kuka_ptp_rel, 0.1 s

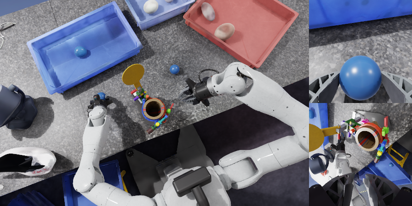R joints 87 -34 -71 -115 -116 9 -60, 350 -126 411, 19 63 -75, -81 -34 -48, 19. L joints 27 -47 -6 -67 -89 23 18, 642 240 31, 69 -12 -71, -16 -99 1, 56. Camera 191 77 1257, 22 -10 -97, -41 -91 0

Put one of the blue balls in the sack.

R: GRIP(18.8)
L: PTP_REL {A1 -0.42, A2 0.43, A3 -0.23, A4 -0.77, A5 -0.21, A6 0.72, A7 0.33}
L: GRIP(15.6)
